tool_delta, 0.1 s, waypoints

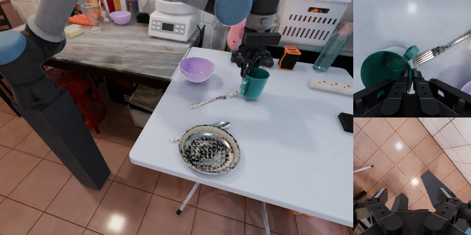R -371 137 -14, 0 100 0, -86 -1 -52, 85. L 258 335 561, 6 100 -3, -99 6 11, 6. Camera 439, 1 72 70, 100 -2 0

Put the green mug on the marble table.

R500500500 L501495456501500500494
